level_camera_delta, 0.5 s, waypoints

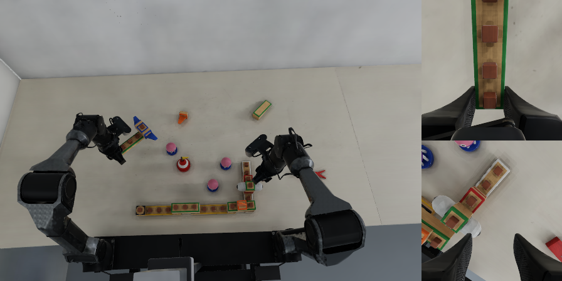R 194 888 270, -6 100 -4, 75 7 66, 49. L -338 933 353, 2 100 -2, 69 -3 -72, 31. Camera 1013, 1 92 40, 100 -1 0

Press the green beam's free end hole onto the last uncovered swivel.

R540513525495574501501 L576485411503452502469
